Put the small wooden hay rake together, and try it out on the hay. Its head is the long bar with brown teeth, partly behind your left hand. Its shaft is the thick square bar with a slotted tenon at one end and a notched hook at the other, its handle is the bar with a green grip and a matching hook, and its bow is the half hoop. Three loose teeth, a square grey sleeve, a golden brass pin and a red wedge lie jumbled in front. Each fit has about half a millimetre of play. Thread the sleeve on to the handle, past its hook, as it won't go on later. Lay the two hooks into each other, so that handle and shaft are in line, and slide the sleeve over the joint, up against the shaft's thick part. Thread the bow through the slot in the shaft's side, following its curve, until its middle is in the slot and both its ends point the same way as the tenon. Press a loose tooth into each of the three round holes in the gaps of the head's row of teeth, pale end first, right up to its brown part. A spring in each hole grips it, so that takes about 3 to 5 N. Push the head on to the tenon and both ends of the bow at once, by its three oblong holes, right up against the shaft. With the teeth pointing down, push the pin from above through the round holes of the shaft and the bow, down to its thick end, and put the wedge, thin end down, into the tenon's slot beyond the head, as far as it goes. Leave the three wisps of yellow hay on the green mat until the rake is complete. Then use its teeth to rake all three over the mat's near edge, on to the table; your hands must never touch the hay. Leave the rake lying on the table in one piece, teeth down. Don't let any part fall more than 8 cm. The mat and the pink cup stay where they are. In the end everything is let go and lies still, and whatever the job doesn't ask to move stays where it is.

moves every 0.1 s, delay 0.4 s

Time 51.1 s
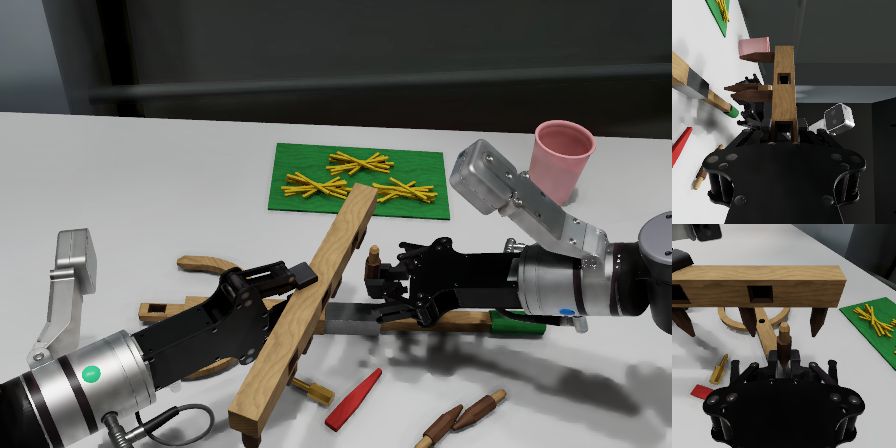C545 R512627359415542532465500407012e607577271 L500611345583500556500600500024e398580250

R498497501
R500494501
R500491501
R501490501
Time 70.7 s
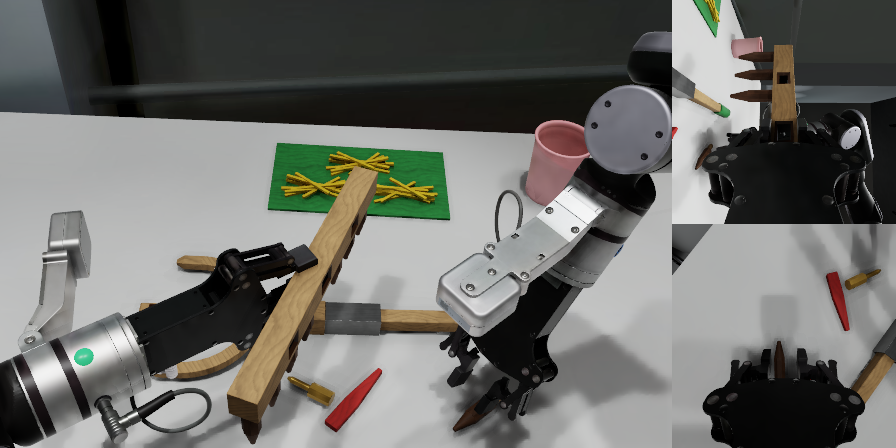C545 R534634334465590475560502420025e603543292 L500606345583500556500600499024e403589241

R504504500
R503503499
R502503499
R501502499
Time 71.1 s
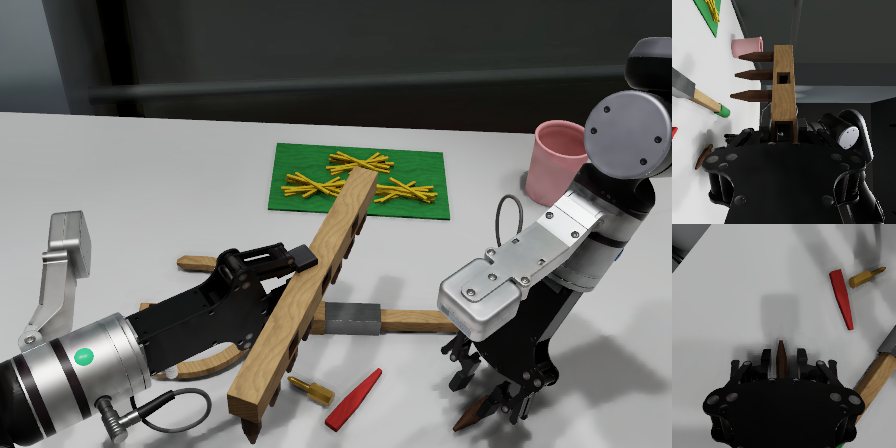C545 R534635333465590475560501420025e603542292 L500606345583500556500600499024e403589241

hold
hold
hold
R500505500500499499500
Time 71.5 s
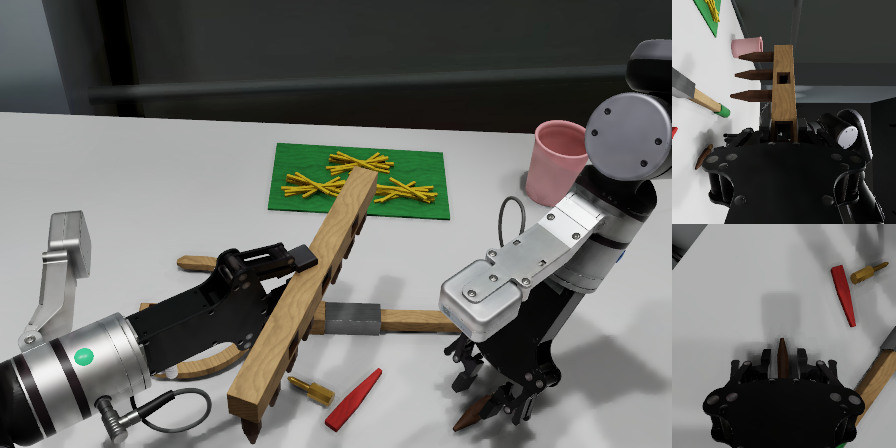C545 R535636333466590475560500420025e602543292 L500606345583500556500600499024e403589241

R500509500500498499500
R501510499500497499500
R501507500
R500507500
R500507501e495495503
R501508500e495494504
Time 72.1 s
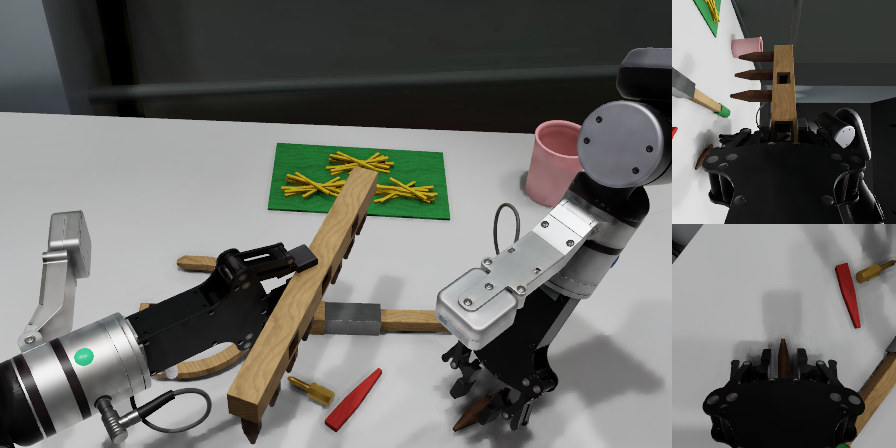C545 R535638333467591474561499421025e601543293 L500606345583500556500600499024e403589241

R502507502
R501504502
hold
hold
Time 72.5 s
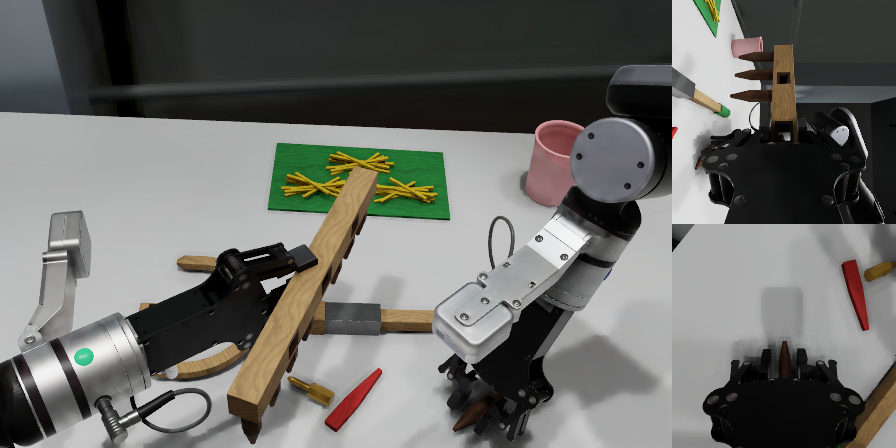C545 R535641333467591473562499421025e600544294 L500606345583500556500600499024e403589241

hold
R500500500500500500475
R500500500500500500475
R500500500500500500485
